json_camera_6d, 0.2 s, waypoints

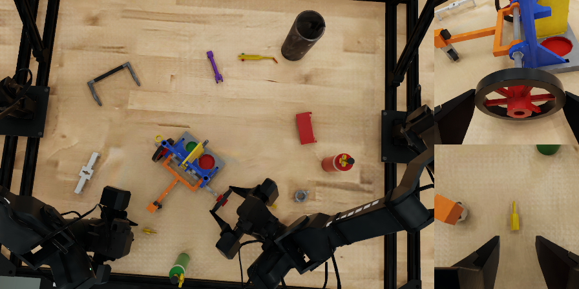R -194 196 691, 48 21 85, -23 97 -11, 29. L 15 131 704, -74 -39 54, 62 -70 34, 68. Camera 756, 0 -12 -99
{"right": {"position": [-0.194, 0.196, 0.691], "rotation": [0.845, 0.144, -0.516, -0.230, 0.967, -0.107], "gripper": 0.029}, "left": {"position": [0.015, 0.131, 0.704], "rotation": [-0.246, -0.594, -0.766, 0.623, -0.703, 0.344], "gripper": 0.068}}

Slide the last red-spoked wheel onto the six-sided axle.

{"right": {"position": [-0.194, 0.196, 0.691], "rotation": [0.844, 0.144, -0.517, -0.230, 0.967, -0.106], "gripper": 0.029}, "left": {"position": [0.014, 0.129, 0.707], "rotation": [-0.248, -0.592, -0.766, 0.623, -0.703, 0.342], "gripper": 0.027}}
